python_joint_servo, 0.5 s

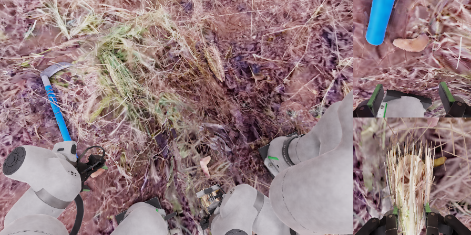R joints 50 10 46 -160 -27 164 123, -79 43 23, 0 -2 -100, 0 -100 2, 40. L joints 23 -19 -2 -172 -5 136 0, 217 386 81, -25 -15 -96, 46 -89 2, 91. Camera 143 103 933, 18 -8 -98, -41 -91 0
right.servo_j([0.880, 0.175, 0.795, -2.791, -0.464, 2.863, 2.146])
right.gripper.move(0.040)
left.servo_j([0.406, -0.326, -0.036, -3.002, -0.082, 2.380, -0.003])
left.gripper.move(0.091)

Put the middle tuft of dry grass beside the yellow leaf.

right.servo_j([0.923, 0.185, 0.758, -2.767, -0.515, 2.870, 2.204])
right.gripper.move(0.075)
left.servo_j([0.406, -0.331, -0.036, -3.002, -0.082, 2.377, -0.003])
